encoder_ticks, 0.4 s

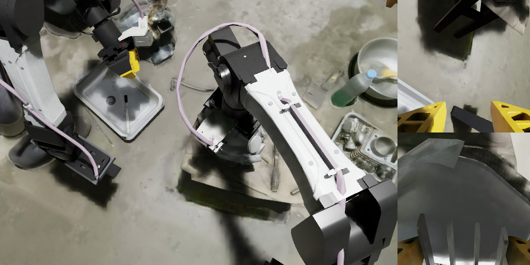R joints 55 126 113 -78 2 -117, 250 17 463, 2 -2 -100, 14 99 -2, 65. L joints 18 117 68 -72 35 79, 257 313 394, -22 -67 -71, -70 -39 59, 37. Camera 39 -24 1064, 23 14 -96, 52 -85 0
2671,3483,3339,1162,2068,714,65,2248,3377,2825,1227,2447,2948,37

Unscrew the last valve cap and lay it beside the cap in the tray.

2673,3481,3339,1161,2059,700,24,2135,3326,2832,1201,2589,2966,37
